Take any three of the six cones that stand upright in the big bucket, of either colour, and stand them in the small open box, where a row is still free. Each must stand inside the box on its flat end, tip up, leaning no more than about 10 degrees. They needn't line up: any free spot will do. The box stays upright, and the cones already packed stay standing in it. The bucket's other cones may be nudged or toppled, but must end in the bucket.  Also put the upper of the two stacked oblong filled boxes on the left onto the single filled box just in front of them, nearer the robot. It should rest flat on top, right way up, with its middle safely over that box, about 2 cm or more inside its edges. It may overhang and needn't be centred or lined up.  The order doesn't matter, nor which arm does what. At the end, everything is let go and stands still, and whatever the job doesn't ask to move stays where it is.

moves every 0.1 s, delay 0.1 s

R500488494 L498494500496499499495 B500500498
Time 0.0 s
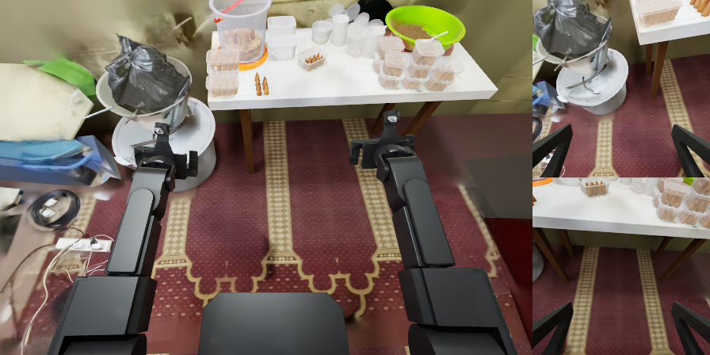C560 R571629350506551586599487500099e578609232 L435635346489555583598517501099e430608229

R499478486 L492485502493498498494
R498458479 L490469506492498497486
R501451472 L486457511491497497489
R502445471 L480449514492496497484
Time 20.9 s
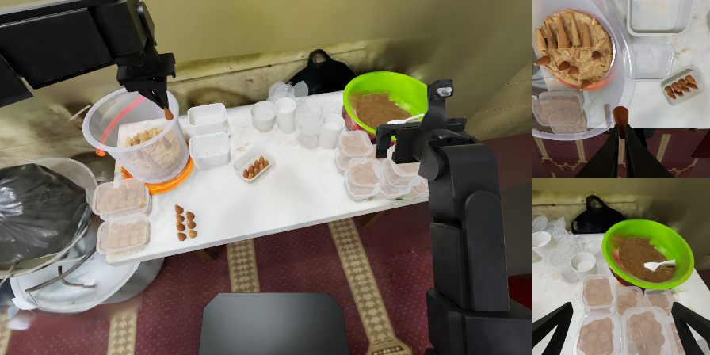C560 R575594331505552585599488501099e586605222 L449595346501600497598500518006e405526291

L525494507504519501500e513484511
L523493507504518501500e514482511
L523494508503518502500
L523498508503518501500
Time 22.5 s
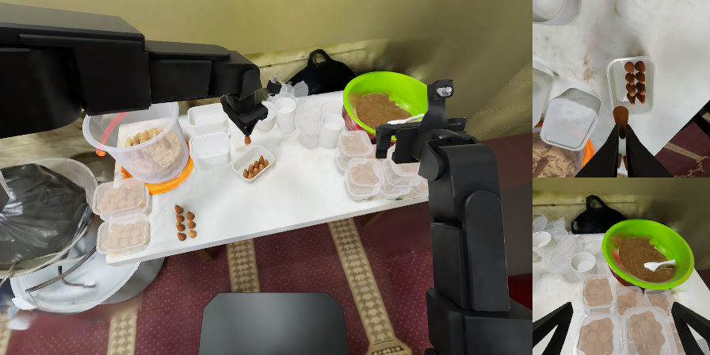C560 R575594331505552585599488501099e586605222 L492620348501600498564498423006e438532306

L502514508503507501500
L503517507502505502500
L504512503501505502500
L500508506502502502500
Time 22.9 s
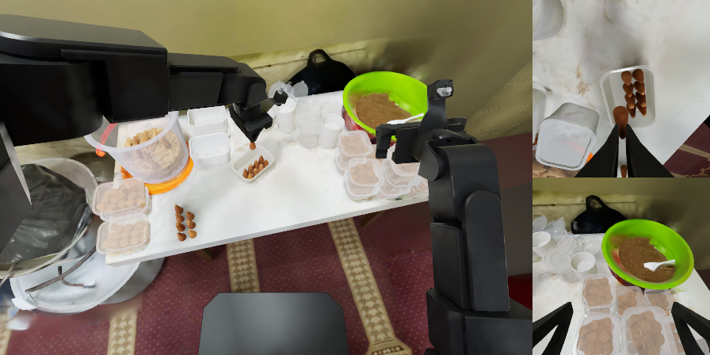C560 R575594331505552585599488501099e586605222 L495627348501600498557498418006e443536307

L496506507503500502500
L495507506
L496506504
L497505505e501506499
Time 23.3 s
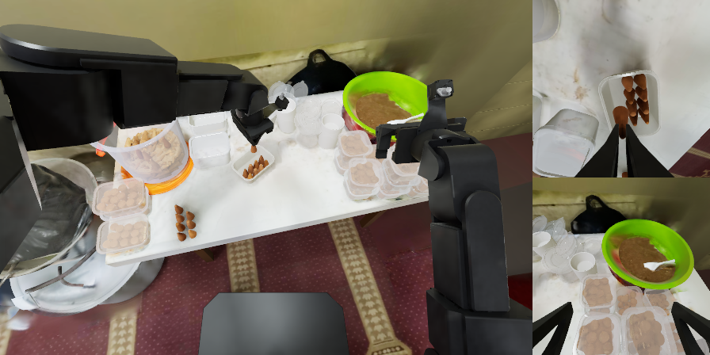C560 R575594331505552585599488501099e586605222 L495630349501600499557499418006e445538307

L497504505e500506499
L499504504
L500500506
L499496507
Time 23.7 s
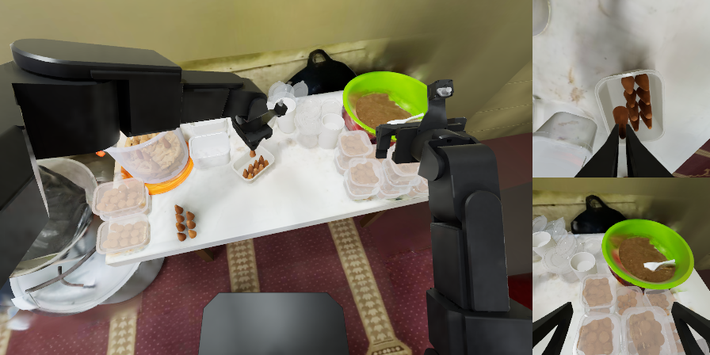C560 R575594331505552585599488501099e586605222 L494635348499600498557499418006e446541306

L499495506
L499495506
L499495506
L499495506
L499495505
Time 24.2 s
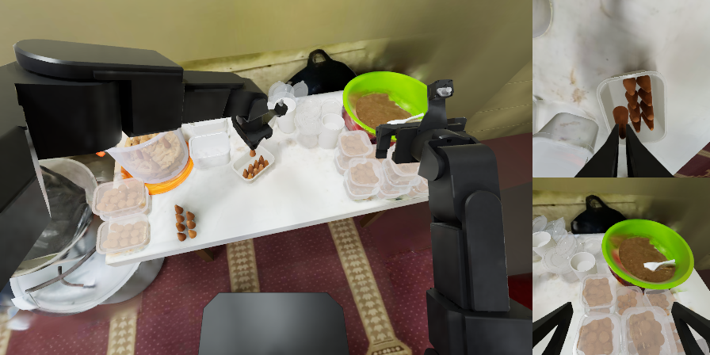C560 R575594331505552585599488501099e586605222 L494635349499600499556500417006e447542306

L499496504
L499496503
L499498502
L499498502
L499498502
L499498501
L499498502
L500498502
L500498502
L499499501
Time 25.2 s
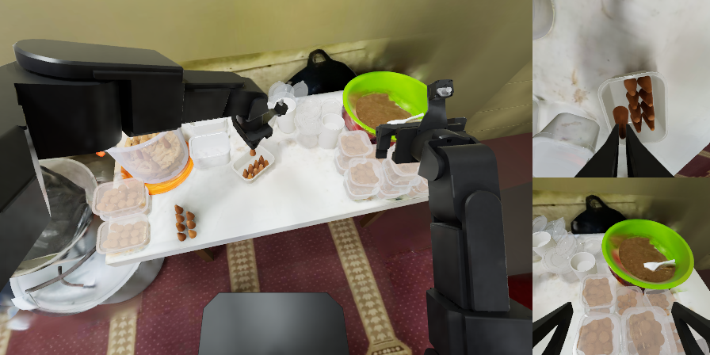C560 R575594331505552585599488501099e586605222 L494635349499600500556500417006e447542306

hold
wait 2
L502506502
L505513504
L504520502
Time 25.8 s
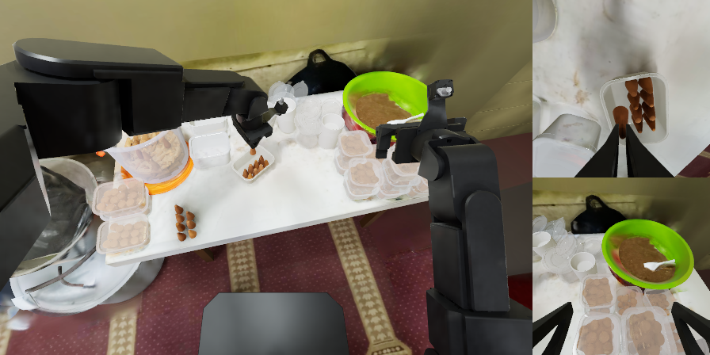C560 R575594331505552585599488501099e586605222 L494634351499600501556501417006e447542306

L503523497
L500526491
L498523492
L499519493
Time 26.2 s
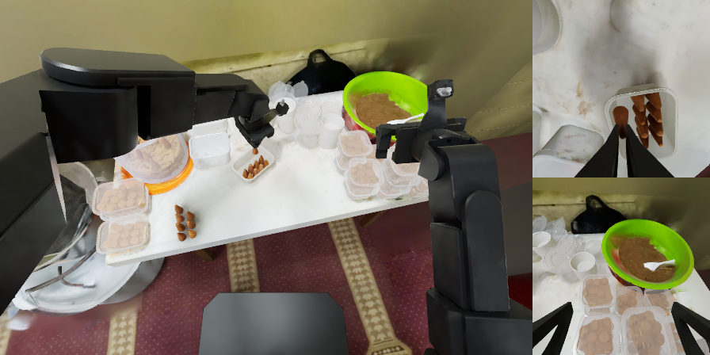C560 R575594331505552585599488501099e586605222 L495639353500600502556501417006e452544306

L501517493
L501518492
L501518492
L500518492
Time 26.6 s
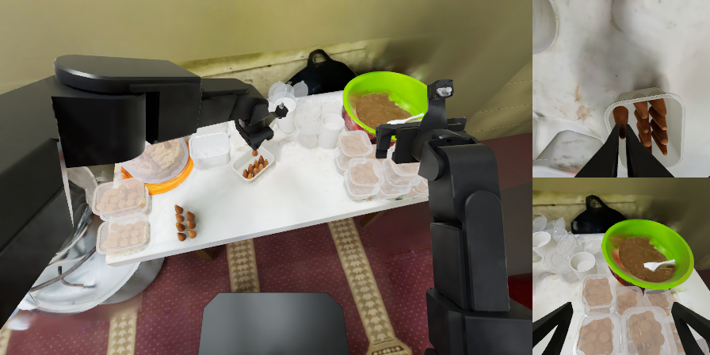C560 R575594331505552585599488501099e586605222 L495642353500600502557502418006e454546306

L500516492
L500514491
L500511491
L501510491
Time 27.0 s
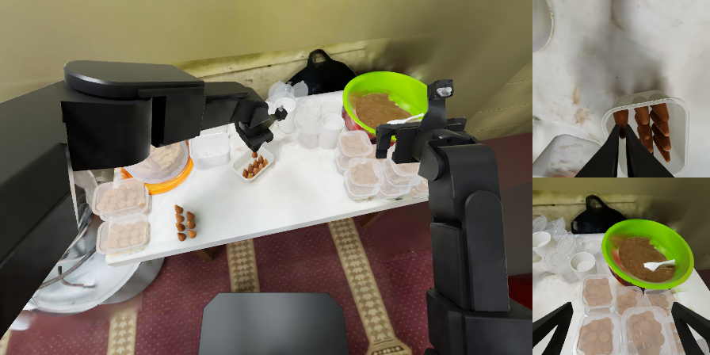C560 R575594331505552585599488501099e586605222 L495644353500600502557502418006e455548305

L501510492
L501510492
L501508493
L501504496
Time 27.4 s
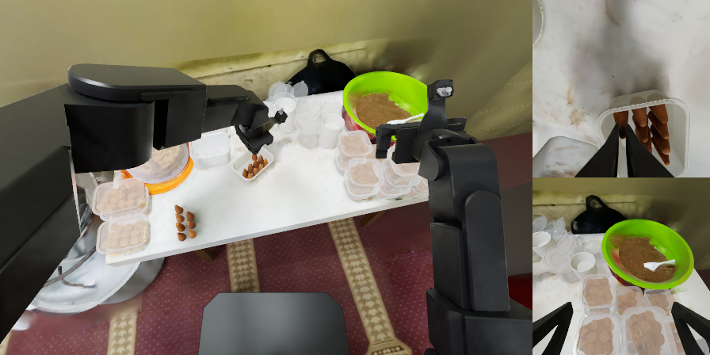C560 R575594331505552585599488501099e586605222 L495646352499600501557501418006e456548305

hold
hold
hold
L501500499500500500514
L501500499500500500510
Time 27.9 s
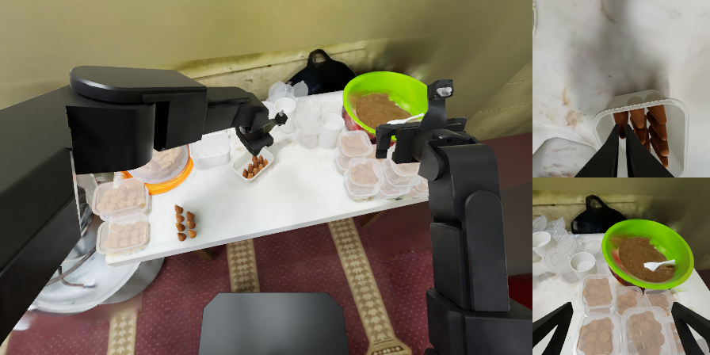C560 R575594331505552585599488501099e586605222 L495646351499600500556501417008e456549305

L501500499499500500506
hold
hold
hold
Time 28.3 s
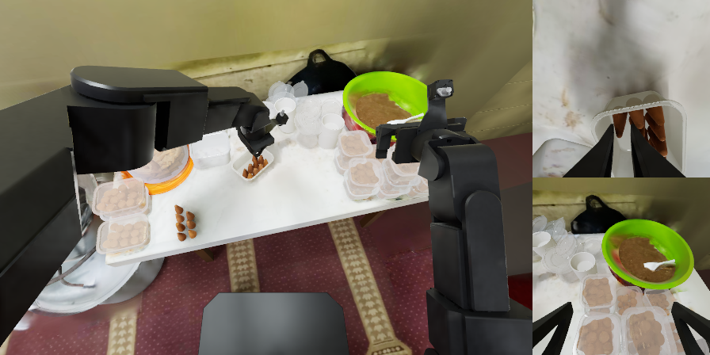C560 R575594331505552585599488501099e586605222 L496646351499600500556501417016e456549305

L497494503
L495488506
L495479507
L497471506
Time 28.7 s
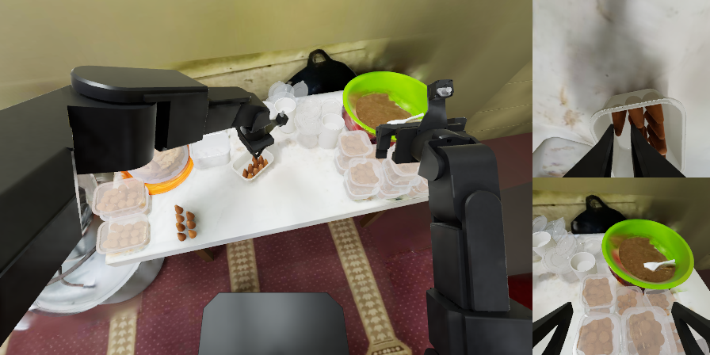C560 R575594331505552585599488501099e586605222 L495646350498600499556500417016e455548305

L495460508
L494456508502500498500
L485450505
L476446501500501499500
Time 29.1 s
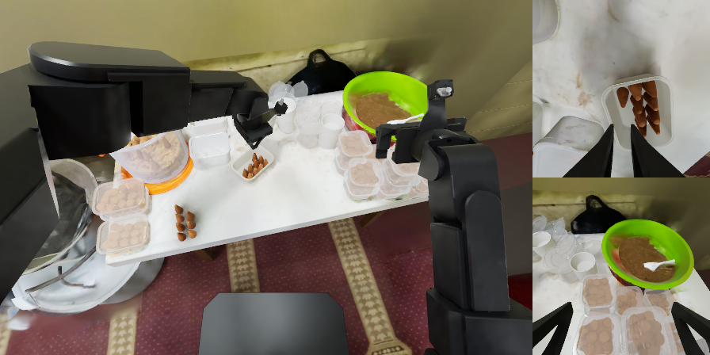C560 R575594331505552585599488501099e586605222 L494636351497600500556501417016e450542307

L466443502e450470494
L464443503500499500500e451470491
L462449500
L459452500501501500500
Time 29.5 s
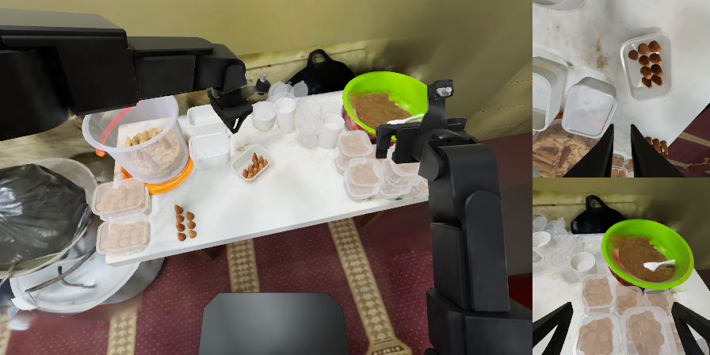C560 R575594331505552585599488501099e586605222 L480616350496600497556500417016e431531304

L459463499
L462473500
L465478498500499500500
L477482500e485481493
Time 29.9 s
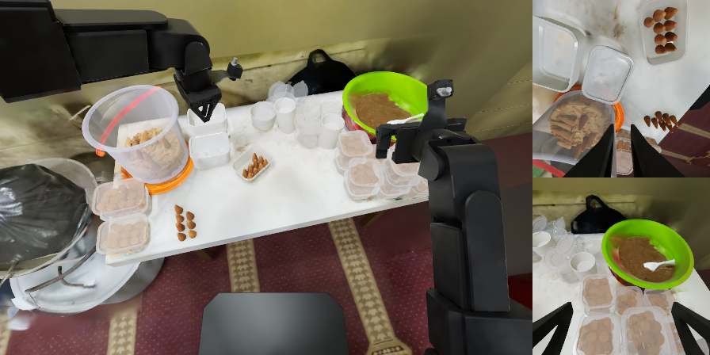C560 R575594331505552585599488501099e586605222 L464606348494600496555500417016e418523300

L475483502e486480492
L467485500
L457488497500499501500
L467490499
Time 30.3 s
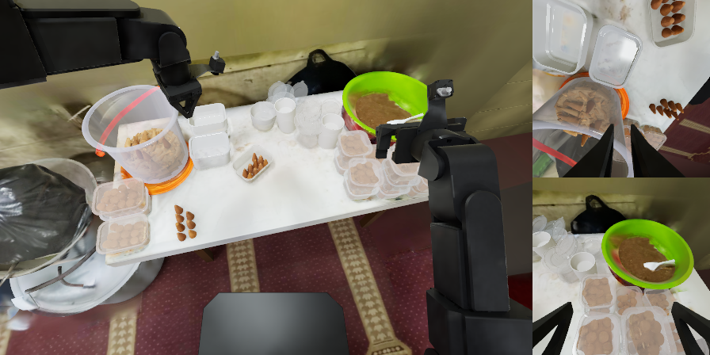C560 R575594331505552585599488501099e586605222 L455602347494600496555499416016e412519297

L471490501
L467491501
L455491501501498502500
L462492502501497503500e488487490
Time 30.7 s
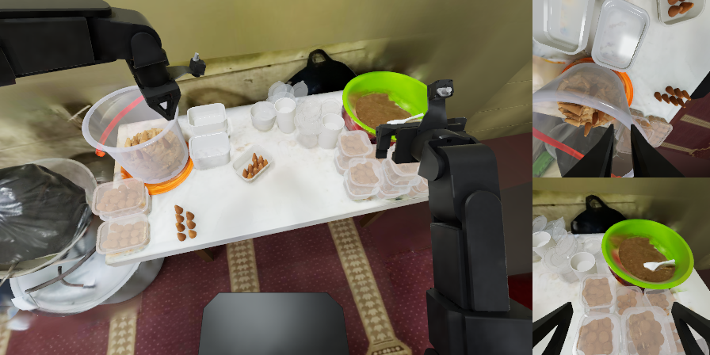C560 R575594331505552585599488501099e586605222 L445601345494600494553498415016e407517293

L465492504502497502506
L464493502501499501506
L455495501501497501500
L461495502502496502500
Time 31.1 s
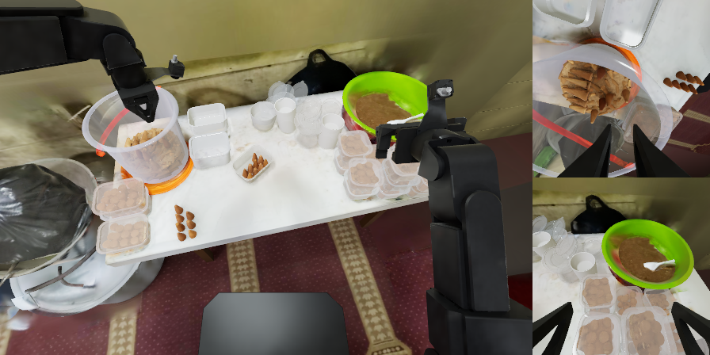C560 R575594331505552585599488501099e586605222 L433601344493600493553498415021e403515290

L467503501502497502500
L470512501
L463518499
L469515495498496502500
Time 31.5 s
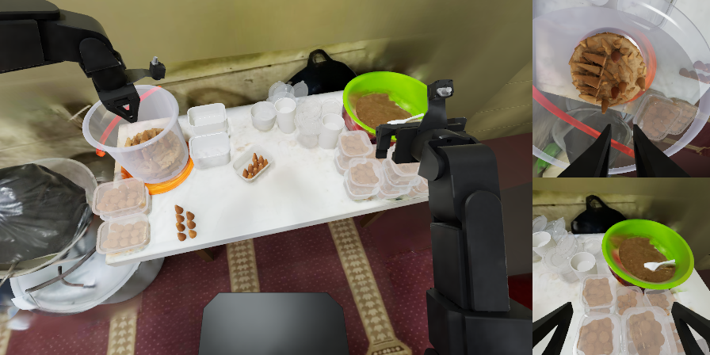C560 R575594331505552585599488501099e586605222 L423604346493600496553501415021e400516288

L478521495498496502500
L488524499
L488528497
L494524498
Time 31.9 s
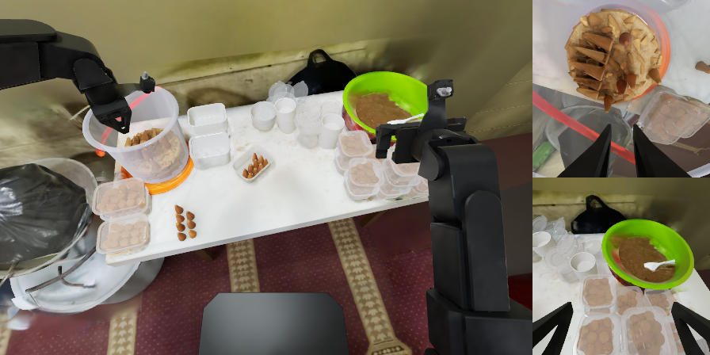C560 R575594331505552585599488501099e586605222 L415613344492600495556500417021e400520288

L498514501
L497510501
L497510501
L498511500
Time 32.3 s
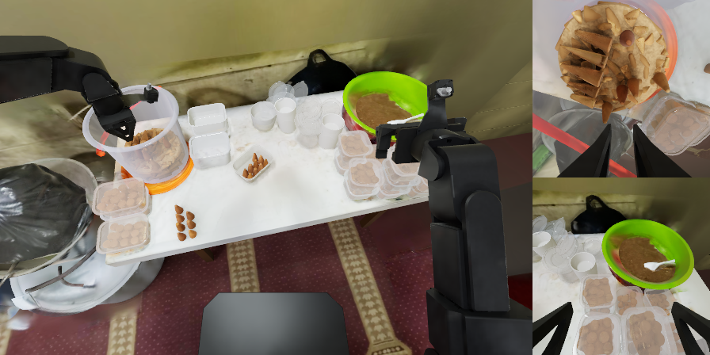C560 R575594331505552585599488501099e586605222 L415619344492600495556500417021e402524289

L499510499
L498508500e501508500
L498508500
L500508501
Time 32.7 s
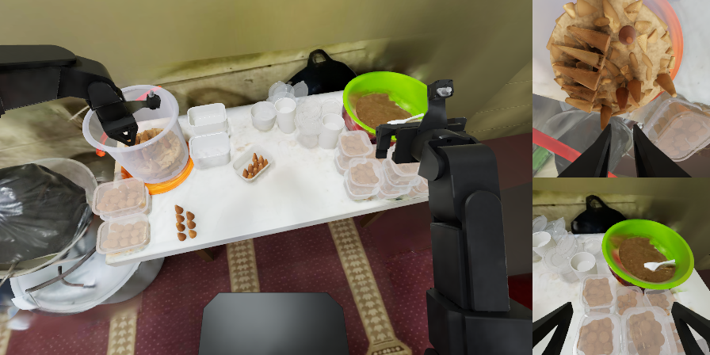C560 R575594331505552585599488501099e586605222 L414622344490599494555500417021e403526290

L501504502
L501501503
hold
hold
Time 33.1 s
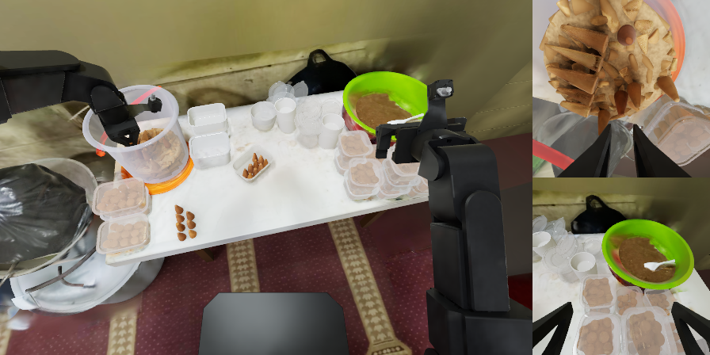C560 R575594331505552585599488501099e586605222 L414625343491599493556500417021e404528290

hold
hold
hold
hold
hold
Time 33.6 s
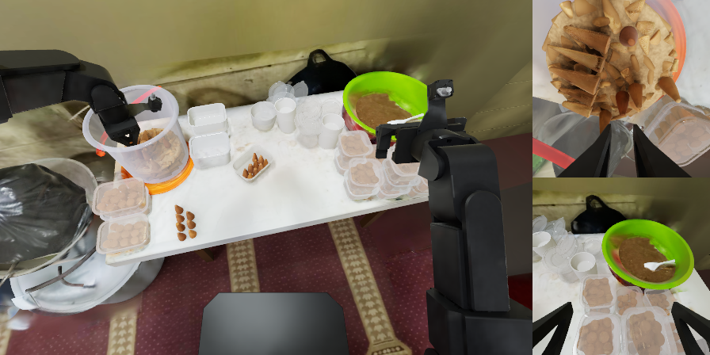C560 R575594331505552585599488501099e586605222 L414625344490599494556500417021e404528290

hold
L500507500
L501514500
L501517499
L500516499
L497511500
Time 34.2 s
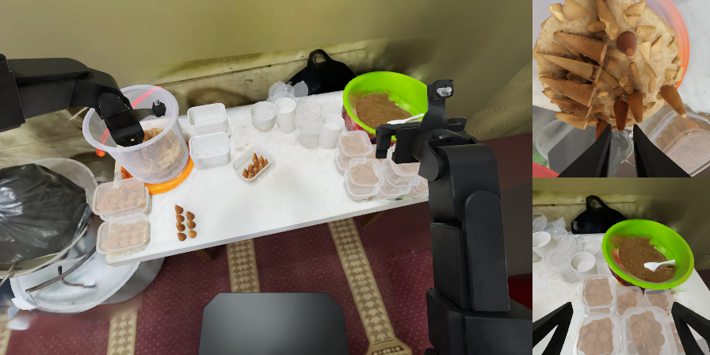C560 R575594331505552585599488501099e586605222 L415629344491599494556500417021e406531291

L497508499
L498504499500500501495
L498501500500500501495
L500500499500500500492
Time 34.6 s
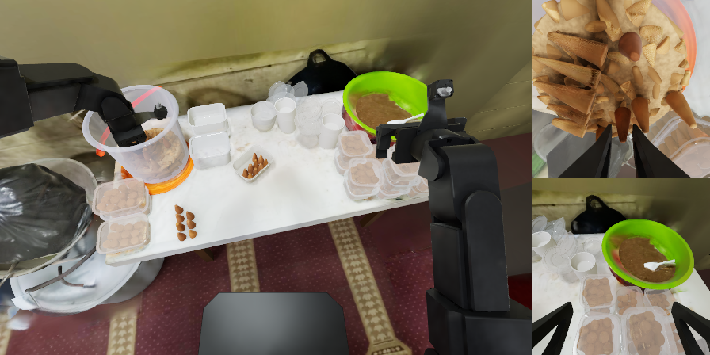C560 R575594331505552585599488501099e586605222 L415632344491599494556500417020e408533292

L500500499500500500493
L500500498499500500494
L499500499500500500495
L501500500500500499495
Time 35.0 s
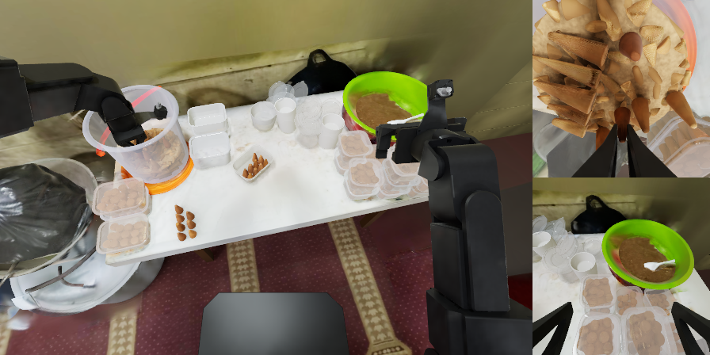C560 R575594331505552585599488501099e586605222 L415632344491599494556500417009e408533292

L500500499500500500495
L499500500500500500495
L500500499500500500495
L497486503500500500506
L495472505
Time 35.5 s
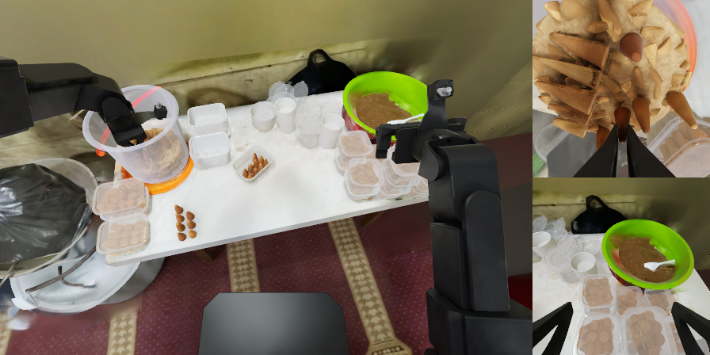C560 R575594331505552585599488501099e586605222 L415632344491599495556501417008e408533292

L498453507
L496436508503498500500
L499433504503499499500
L507435503503501498500e476472480
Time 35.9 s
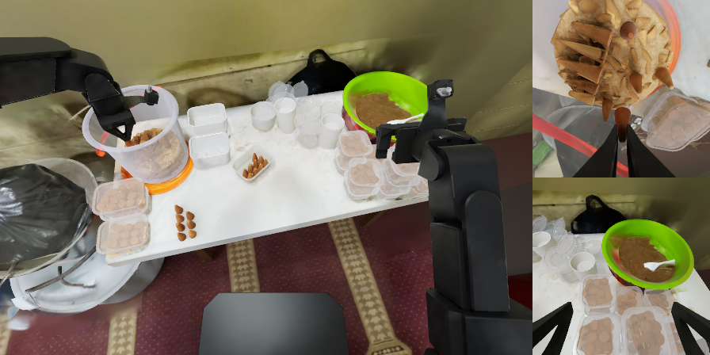C560 R575594331505552585599488501099e586605222 L413616344489599491556499417008e402524289

L523442502502501497500e484478485
L537447503503500496500
L541464504503502498500
L542479503503502497500
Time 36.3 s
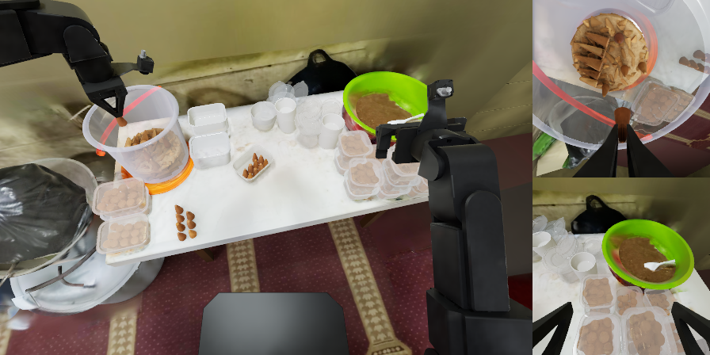C560 R575594331505552585599488501099e586605222 L421596344490599492557500418008e397515285

L540489500
L534491501501502498500e512488510
L536491503502502498500e515486513
L532492504
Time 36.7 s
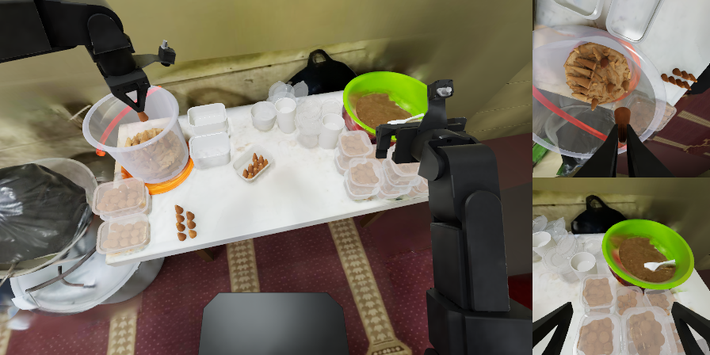C560 R575594331505552585599488501099e586605222 L434593344492599494558500419008e400513288

L542495501
L533496500500503499500
L531499500
L532501502501499498500e519494513
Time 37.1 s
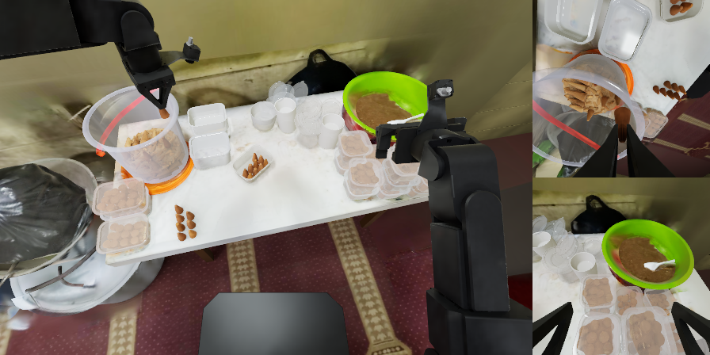C560 R575594331505552585599488501099e586605222 L446593345492600495558501418008e406512292

L542503501e525494517
L529499500500503501500
L528500502
L530505504
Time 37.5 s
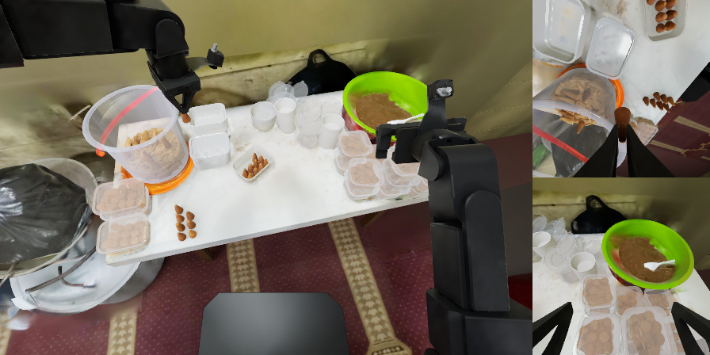C560 R575594331505552585599488501099e586605222 L458596345492600494558500419008e414512297

L538511502
L529510499500501499500
L522516499e519505510
L522520502e522508510
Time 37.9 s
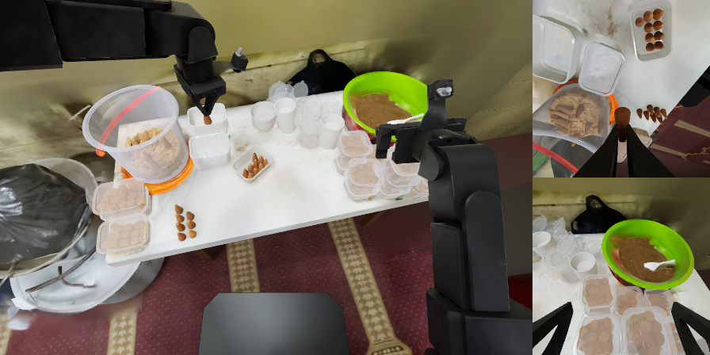C560 R575594331505552585599488501099e586605222 L470599346493600496557501418008e422514302

L526525502500499501500
L521519499
L516522499
L515525504
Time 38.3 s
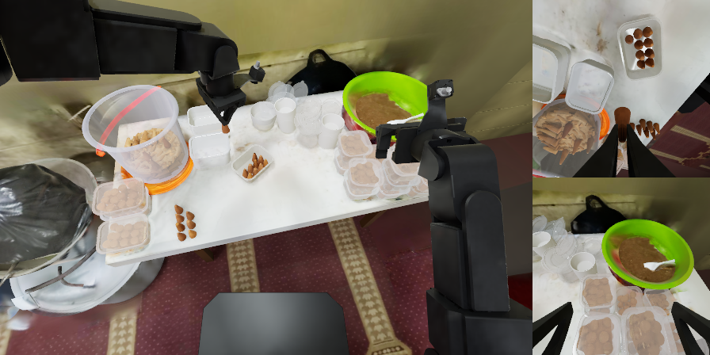C560 R575594331505552585599488501099e586605222 L479607346494600496558500419008e430519305

L520532503
L515524500
L511523501
L508523505502499500500
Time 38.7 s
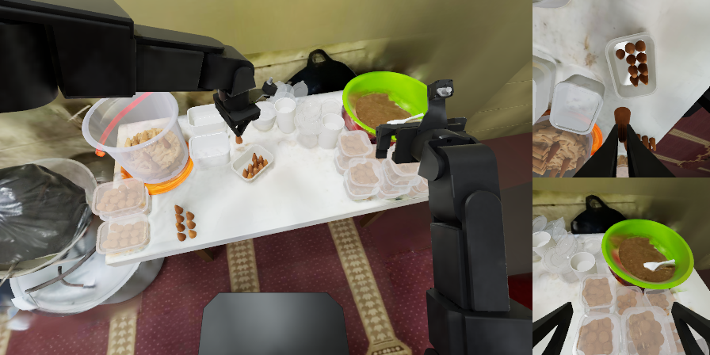C560 R575594331505552585599488501099e586605222 L486616346495600495558499419008e437526307

L509527502
L509524499
L505514502
L501511504
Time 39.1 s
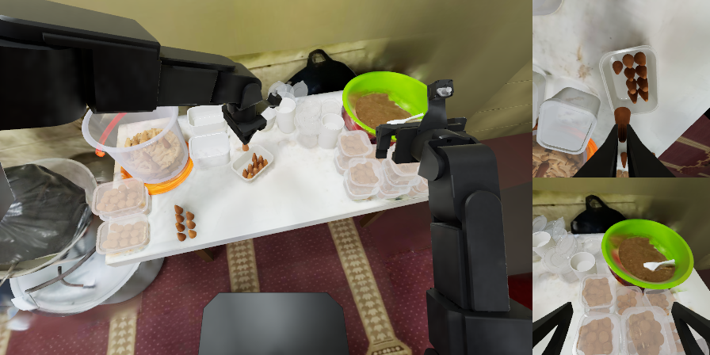C560 R575594331505552585599488501099e586605222 L490625346496600496559499419008e442531308

L499511504
L498513501
L499512500e502512498
L500509501
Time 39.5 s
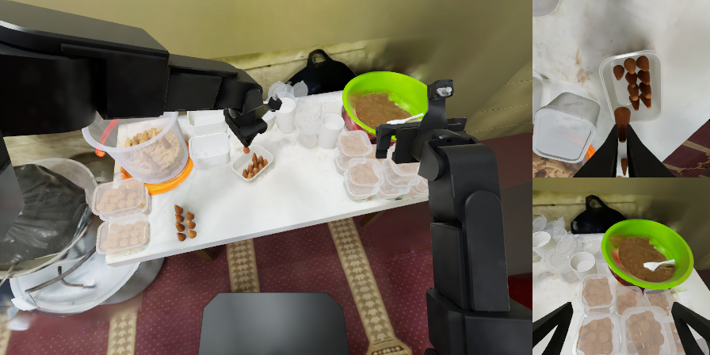C560 R575594331505552585599488501099e586605222 L489629346495600497559501419008e444534308

L502508501
L502506503
L502506503
L502505501
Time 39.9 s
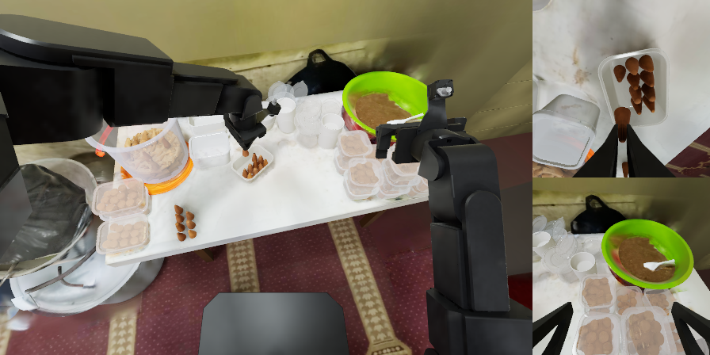C560 R575594331505552585599488501099e586605222 L489632346494600496559500419008e444537307

L501503500
hold
hold
hold
hold
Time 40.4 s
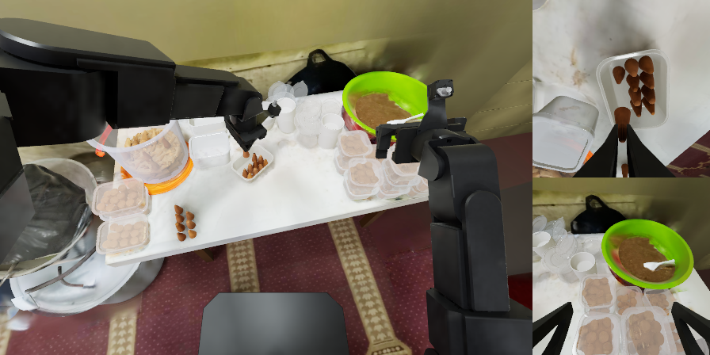C560 R575594331505552585599488501099e586605222 L489633346494600496559500419008e445537307

hold
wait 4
L502509500
L503518500
L502523499
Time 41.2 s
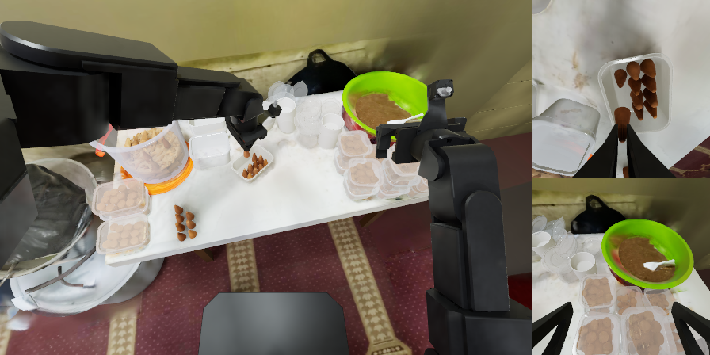C560 R575594331505552585599488501099e586605222 L490635347495600497559501419008e446539307

L499520499
L495515502
L495510503
L496509501
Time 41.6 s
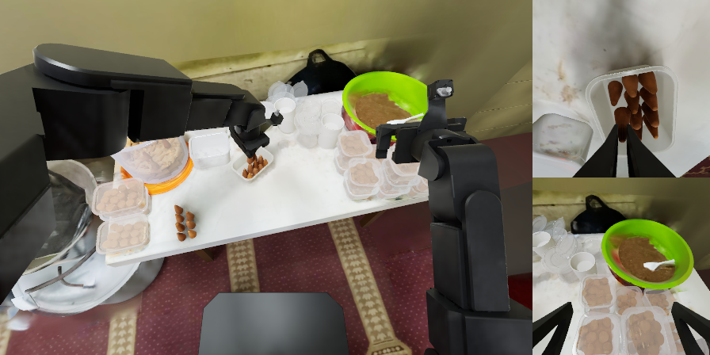C560 R575594331505552585599488501099e586605222 L491642347496600497559500419008e450544306

L498509500
L498509500
L497509500
L496509500
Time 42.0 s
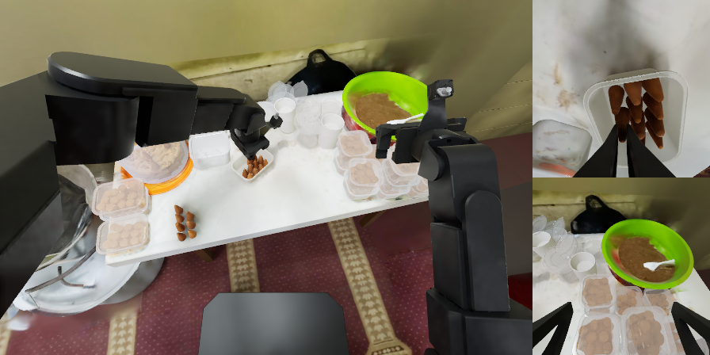C560 R575594331505552585599488501099e586605222 L491645347496600497559500420008e452546306

L496507500
L497504500
L498501500
hold
